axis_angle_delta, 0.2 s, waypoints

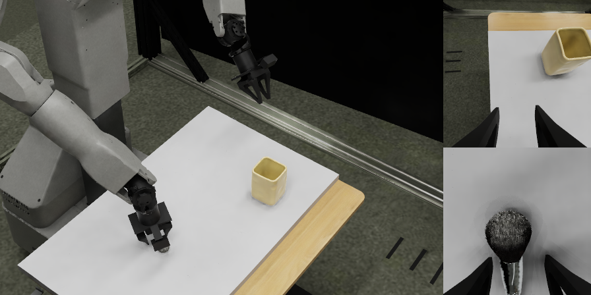R 447 -247 16, 7 12 -99, -53 -84 -14, 50. L 466 227 193, 69 -18 -70, -14 -98 12, 36. Base. Camera 1333 -1146 1581, -42 57 -70, 80 59 0

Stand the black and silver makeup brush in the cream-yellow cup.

right position: 0.0 0.0 0.0; gripper: 5.0
left position: -1.2 2.5 1.2; rotation: -0.49 -0.83 -0.28 3.2; gripper: 3.6
base: 0.0 0.0 0.0
